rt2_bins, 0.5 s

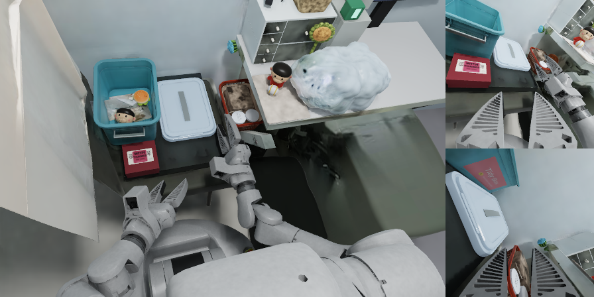R 553 -211 78, 100 0 -7, 6 -35 93, 49. L 352 0 120, 68 -49 -54, -27 -86 44, 61. Camera 37 58 982, 41 -23 -88, -25 -96 14

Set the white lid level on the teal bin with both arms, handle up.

0 124 119 113 95 134 142 149 146 122 122 130 128 137 126
